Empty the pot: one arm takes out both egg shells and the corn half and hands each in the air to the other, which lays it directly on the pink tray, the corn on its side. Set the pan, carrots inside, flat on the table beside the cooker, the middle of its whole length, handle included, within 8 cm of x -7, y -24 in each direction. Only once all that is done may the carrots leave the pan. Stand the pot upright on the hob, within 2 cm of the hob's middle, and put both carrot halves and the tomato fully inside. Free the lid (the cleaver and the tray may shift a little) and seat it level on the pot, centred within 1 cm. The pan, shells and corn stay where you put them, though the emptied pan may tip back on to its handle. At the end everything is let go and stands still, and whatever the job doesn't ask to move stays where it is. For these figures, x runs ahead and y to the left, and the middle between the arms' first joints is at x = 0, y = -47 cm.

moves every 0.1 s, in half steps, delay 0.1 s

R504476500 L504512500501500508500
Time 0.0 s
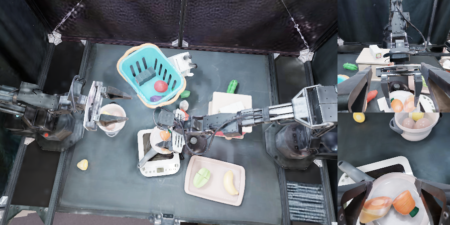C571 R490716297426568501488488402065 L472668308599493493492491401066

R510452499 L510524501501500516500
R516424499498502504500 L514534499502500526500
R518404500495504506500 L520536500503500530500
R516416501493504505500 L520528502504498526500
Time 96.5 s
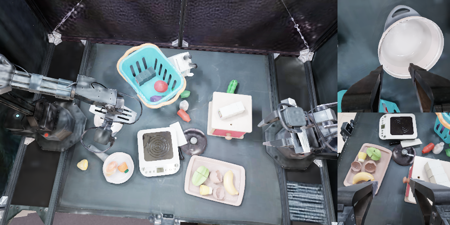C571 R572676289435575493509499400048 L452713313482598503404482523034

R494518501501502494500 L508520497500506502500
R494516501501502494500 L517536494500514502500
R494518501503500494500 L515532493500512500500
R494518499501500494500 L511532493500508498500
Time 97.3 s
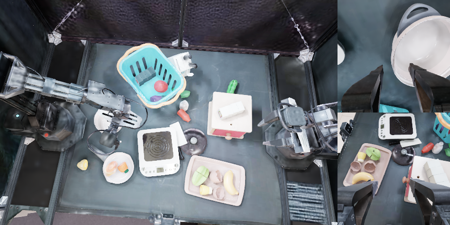C571 R571676289434575494508499400048 L456722313483598504406482529034

R496518500501500492500 L490524497
R496518500501500492500 L490524497
R494518499501500494500 L488524497
R494518499501500494500 L488524497
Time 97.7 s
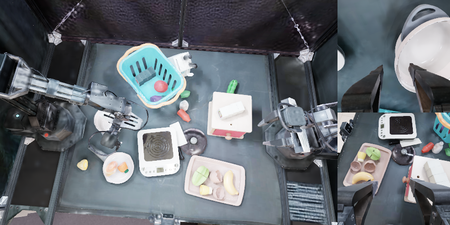C571 R572676289435575494508499400048 L456725313483598504406482530034

R494518499501500494500 L488518497
R494518499501500494500 L488512497
R494518499501500494500 L490506497
R494518499501500494500 L488506497502502502466
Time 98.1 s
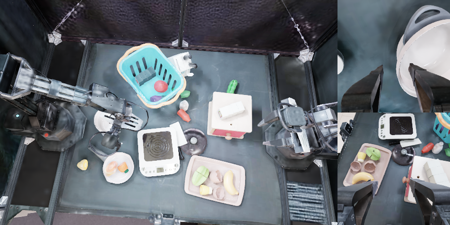C571 R571676289434575494508499400048 L456727313483598504406483530034

R496518500501500492500 L488506497502502502466
R496518500501500492500 L488506497502502502479
R494518499501500494500 L490504497500502502494
R494518499501500494500 L490506497500502502494
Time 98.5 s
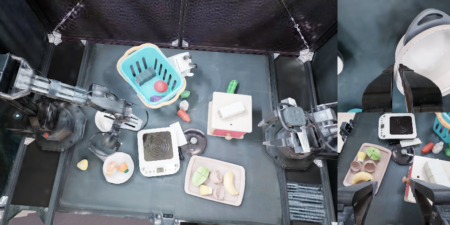C571 R572676289435575494508499400048 L456727313483598505406482530006

R494518499501500494500 L490506497500502502494
R494518499501500494500 L490506497
R494518499501500494500 L490506497
R494518499501500494500 L490506497
R494518499501500494500 L490506497
R496518500501500492500 L490506497
R496516500501500494500 L490506497
R498512500 L492504497
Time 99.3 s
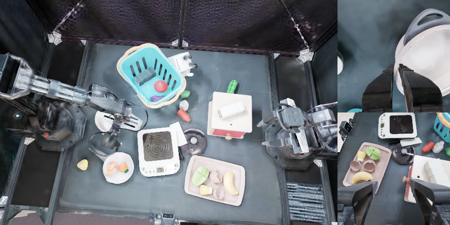C571 R571677289436576494508499400048 L456727313483598505406483531006

R498508500 L492504497
R498508500 L492504497
R498506500 L492504497
R498506502 L492504497
R498506502 L494504497
R498506500 L494504497
